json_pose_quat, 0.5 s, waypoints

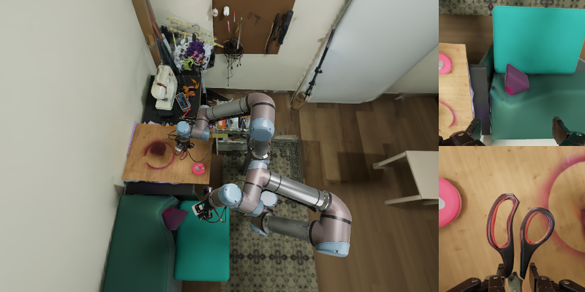R 539 -144 114, 11 -3 -99, 93 -34 12, 32. L 374 281 404, 44 4 -90, -3 100 3, 87. Camera 284 394 1450, 1 -38 -93, -100 -2 0
{"right": {"position": [0.539, -0.144, 0.114], "rotation": [0.043, 0.818, 0.572, 0.040], "gripper": 0.032}, "left": {"position": [0.374, 0.281, 0.404], "rotation": [0.224, -0.009, 0.974, 0.017], "gripper": 0.087}}

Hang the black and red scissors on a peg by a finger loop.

{"right": {"position": [0.481, -0.246, 0.194], "rotation": [0.123, 0.889, 0.427, 0.110], "gripper": 0.000}, "left": {"position": [0.375, 0.281, 0.405], "rotation": [0.226, -0.009, 0.974, 0.017], "gripper": 0.088}}
